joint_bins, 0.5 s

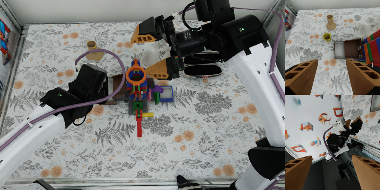R joints 24 105 120 -63 -65 63, 313 -3 395, -10 95 -31, -28 -32 -90, 92. L joints -33 83 65 -40 -27 -27, 341 174 173, 63 11 -77, 8 -99 -8, 63. Camera 5 -2 845, 42 0 -91, -1 -100 -1

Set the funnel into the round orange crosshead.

128 129 129 126 127 127 255 156 161 147 145 147 150 175
